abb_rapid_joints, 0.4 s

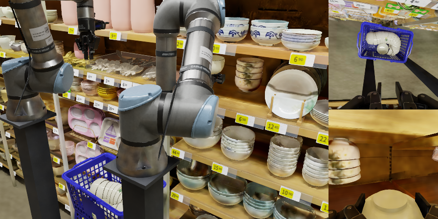R joints -65 -145 -128 94 85 179, 606 -193 129, 94 35 2, -35 94 0, 88. L joints -65 -73 -122 -88 85 19, 328 288 189, -17 -17 -97, 13 -98 15, 29. Camera -569 -807 485, 75 55 -38, 59 -80 0
T_ROB_R: MoveAbsJ [-65.0,-144.6,-127.6,93.8,85.3,179.4], vmax, fine, tool0;
T_ROB_R: g_MoveTo 87.6;
T_ROB_L: MoveAbsJ [-65.0,-72.7,-122.4,-88.0,85.5,18.7], vmax, fine, tool0;
T_ROB_L: g_MoveTo 28.8;

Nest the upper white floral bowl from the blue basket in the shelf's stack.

T_ROB_R: MoveAbsJ [-71.5,-142.6,-114.5,78.2,71.0,179.3], vmax, fine, tool0;
T_ROB_L: g_MoveTo 28.5;
